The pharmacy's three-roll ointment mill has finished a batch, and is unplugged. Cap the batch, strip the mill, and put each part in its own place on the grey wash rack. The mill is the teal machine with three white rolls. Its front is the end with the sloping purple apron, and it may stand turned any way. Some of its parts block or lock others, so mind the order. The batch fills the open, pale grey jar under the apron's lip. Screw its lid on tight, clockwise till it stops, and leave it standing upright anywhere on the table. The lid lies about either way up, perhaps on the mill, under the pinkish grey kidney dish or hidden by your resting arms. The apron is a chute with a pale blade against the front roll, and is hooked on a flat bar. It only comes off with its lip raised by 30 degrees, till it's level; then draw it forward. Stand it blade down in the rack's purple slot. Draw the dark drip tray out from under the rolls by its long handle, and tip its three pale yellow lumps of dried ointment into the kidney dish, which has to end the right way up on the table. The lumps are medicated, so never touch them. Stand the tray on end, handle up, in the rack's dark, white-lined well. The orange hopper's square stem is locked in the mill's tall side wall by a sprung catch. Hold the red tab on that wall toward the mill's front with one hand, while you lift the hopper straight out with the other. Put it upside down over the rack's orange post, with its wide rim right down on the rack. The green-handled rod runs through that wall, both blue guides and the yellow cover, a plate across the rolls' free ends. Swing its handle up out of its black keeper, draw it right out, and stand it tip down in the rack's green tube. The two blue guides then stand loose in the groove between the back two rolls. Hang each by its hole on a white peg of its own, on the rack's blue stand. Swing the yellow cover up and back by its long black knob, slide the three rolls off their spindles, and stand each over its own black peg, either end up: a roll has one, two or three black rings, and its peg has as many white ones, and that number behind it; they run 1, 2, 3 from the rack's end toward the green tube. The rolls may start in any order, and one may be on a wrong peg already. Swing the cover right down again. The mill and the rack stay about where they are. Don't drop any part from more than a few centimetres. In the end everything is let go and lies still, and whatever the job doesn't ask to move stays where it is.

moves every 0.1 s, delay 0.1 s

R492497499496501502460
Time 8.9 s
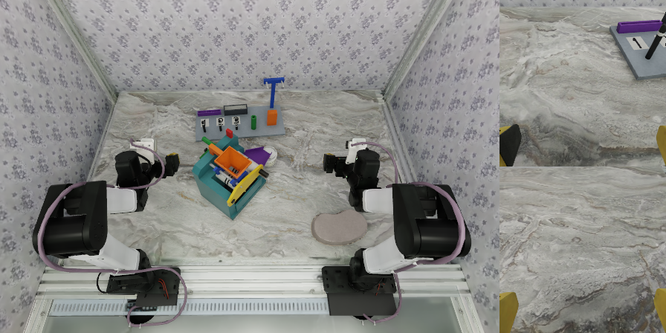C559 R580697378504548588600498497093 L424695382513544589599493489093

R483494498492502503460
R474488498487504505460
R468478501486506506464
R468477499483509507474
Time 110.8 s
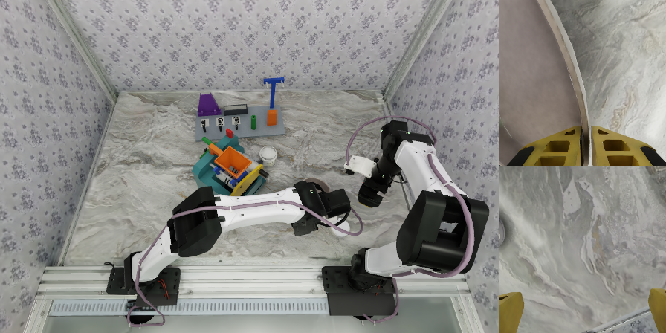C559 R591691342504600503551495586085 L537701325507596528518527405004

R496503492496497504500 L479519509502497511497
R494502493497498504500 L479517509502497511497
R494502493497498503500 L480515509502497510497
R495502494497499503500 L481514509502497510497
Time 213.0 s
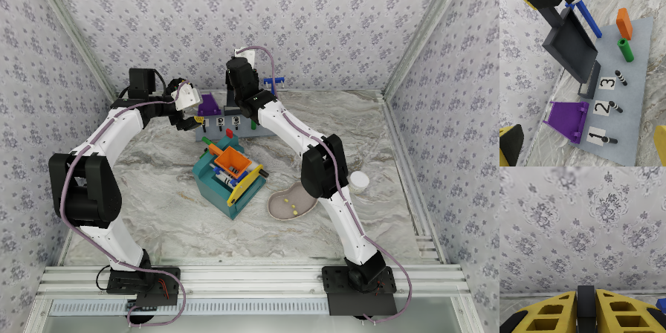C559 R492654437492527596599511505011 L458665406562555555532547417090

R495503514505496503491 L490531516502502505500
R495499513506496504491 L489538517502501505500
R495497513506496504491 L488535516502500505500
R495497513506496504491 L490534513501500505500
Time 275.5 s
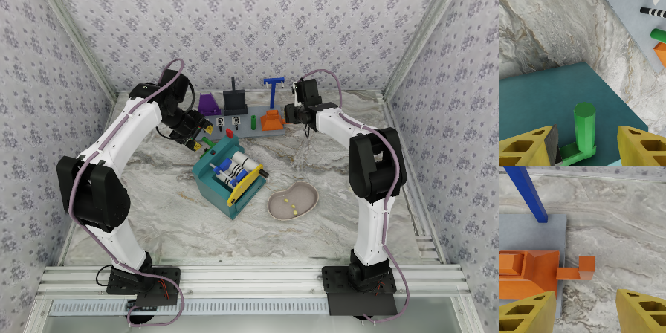C559 R541693417489575565599503513040 L466670378539590519558460571040

R482478488503484523500 L504517502
R479473489505483525500 L504517501
R477472488506482525500 L504517501
R476473488505482524500 L503514501
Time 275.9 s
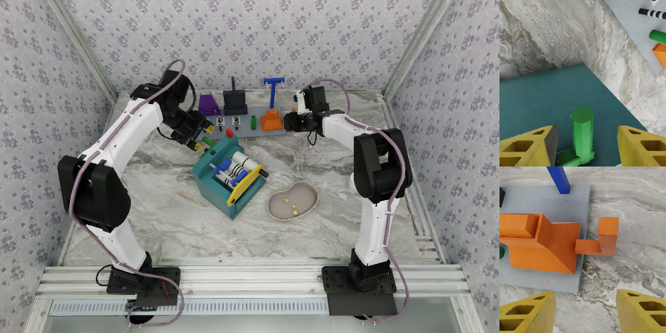C559 R538696412468574559595522524040 L467672378539590519558460571040

R478472489505483522500 L502508502
R480471491506485520500 L501503501
R485472493506489515500 L500500501
R487475493506490514500
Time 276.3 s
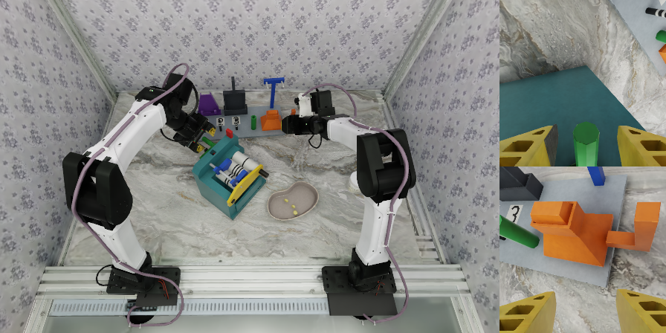C559 R534696410451568554587537533040 L467675378539590518559461571040

R488476493506490513500
R489478492505490514500
R489480492504490514500
R490481493504491512500
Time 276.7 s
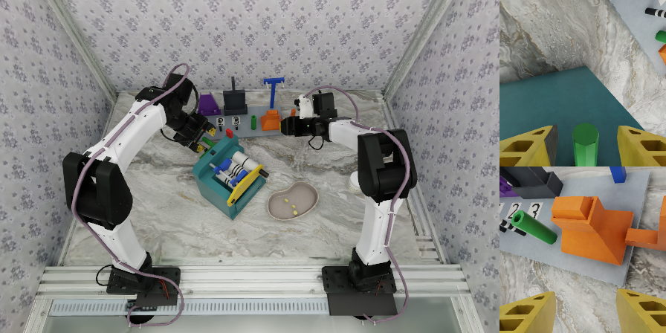C559 R532695408442563551581544539040 L467675378539590518559461571040

R492482494504493510500
R494484495503495507500
R496486495503496506500
R497486496503497505500
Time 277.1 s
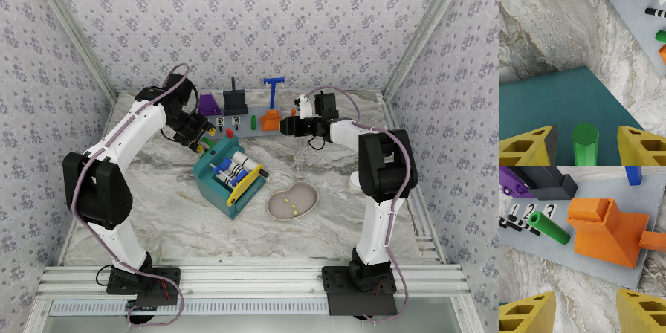C559 R530694408437560550578547542040 L467675378539590518559461571040

R497487497503497505500
R498486498503498504500
R498486499503499503500
R499487500502499502500
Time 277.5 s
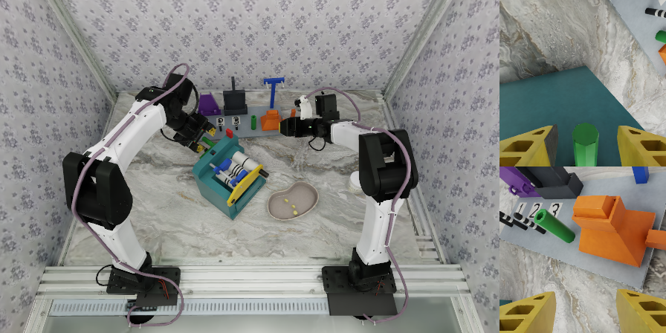C559 R530694407434558549575549544040 L467675378539590518559461571040

R500489500
R500492501
R500496501
hold
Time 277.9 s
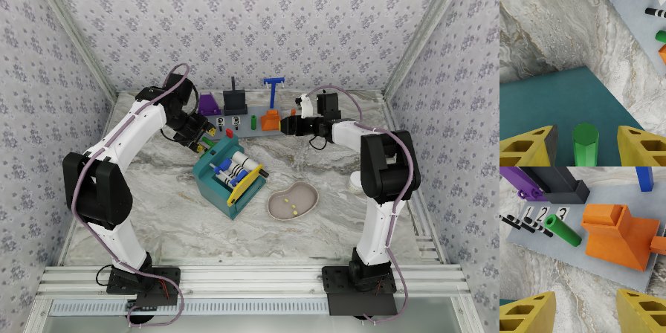C559 R529691407433556549574549546040 L467675378539590518559461571040

hold
hold
L500500499500500500460
L500500499500500500460
L500500499500500500484
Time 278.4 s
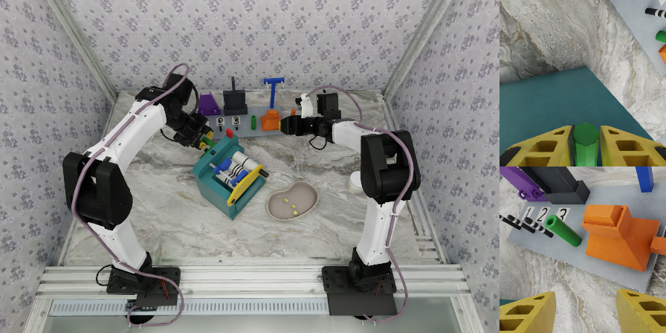C559 R529691407433556549574549546040 L467675378539590518559461571015

L500499499500500500486
L500499499500500500486
L500499499500500500486
hold
hold
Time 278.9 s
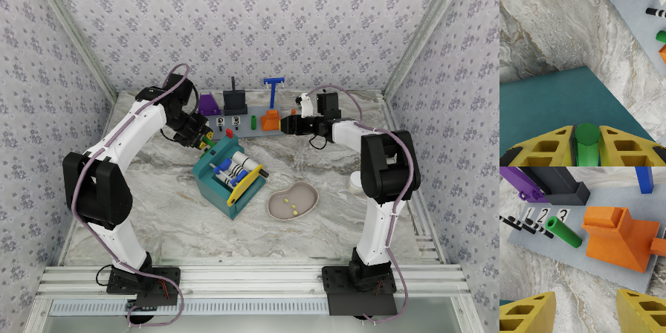C559 R529691407433556549574549546040 L467675378539590518559461571015

hold
hold
hold
hold
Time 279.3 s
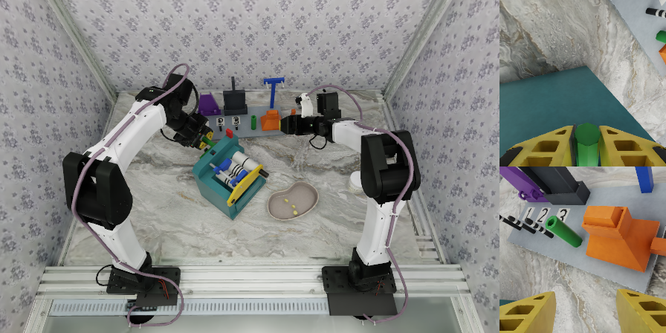C559 R529691407433556549574549545040 L467675378539590518559461571015

L499497500504500497490
L498494501508499493490
L498492501511499491490
L499490503513500489490
L500490502513501489490
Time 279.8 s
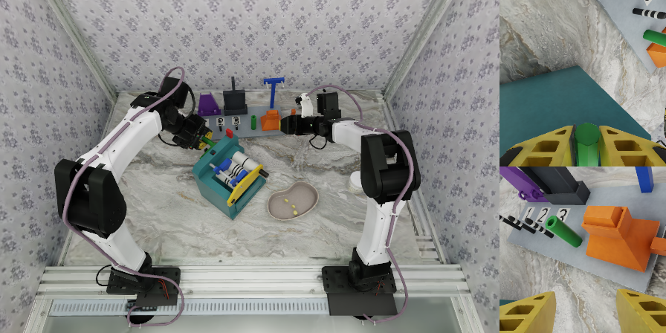C559 R529691407433556549574549545040 L467673378545585527555450567015

L499490502513501488490
L499490502513501488490
L499490501513501488490
L499490501514501489490
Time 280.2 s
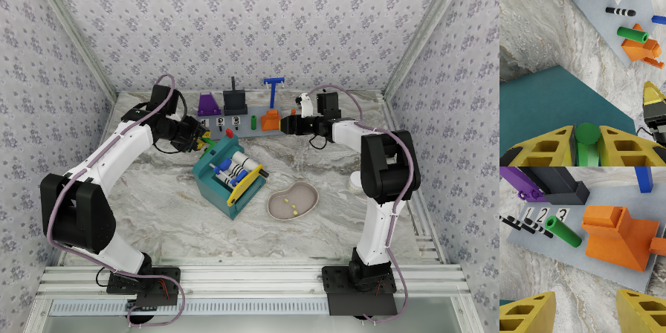C559 R529691407433556549575549545040 L467670378554575538548435559015

L498490500514501488490
L498490500514501488490
L498490499514501488490
L498490499513501489490
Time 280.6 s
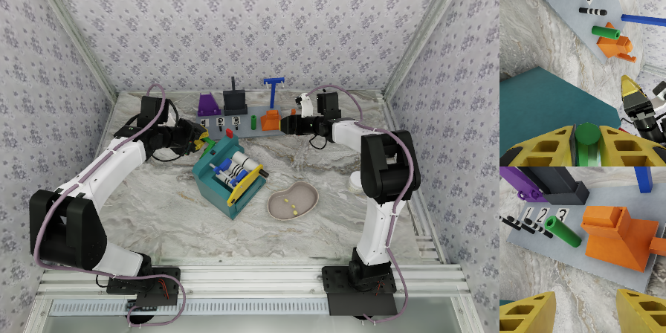C559 R529691407433556549575549545040 L467668378562562548540422549015

L497491498513501489490
L497492497513501489490
L496492497513501488490
L496492497513501489490
